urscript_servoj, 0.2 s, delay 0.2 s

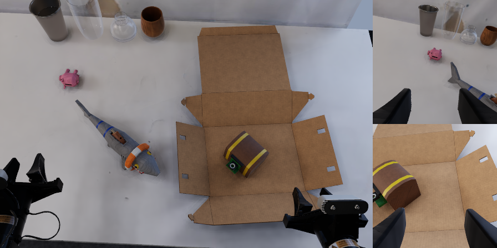R joints -2 21 -9 10 24 -3, 190 -265 152, 84 13 -52, 8 -99 -12, 55. L joints 5 20 -13 -6 17 -4, 207 325 208, 92 13 -37, 19 -98 11, 45. Camera -3 3 857, 44 1 -90, 5 -100 2
servoj([-0.0362, 0.3626, -0.1514, 0.1756, 0.4255, -0.0543]) # right
rq_move(113) # right
servoj([0.0919, 0.3551, -0.2271, -0.1120, 0.3044, -0.0740]) # left
rq_move(139) # left

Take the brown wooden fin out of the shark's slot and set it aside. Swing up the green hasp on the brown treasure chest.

servoj([0.1818, 0.4965, -0.2243, -0.1769, 0.4630, 0.4497]) # right
servoj([0.0736, 0.4780, -0.3045, -0.1119, 0.3160, -0.1236]) # left
rq_move(142) # left
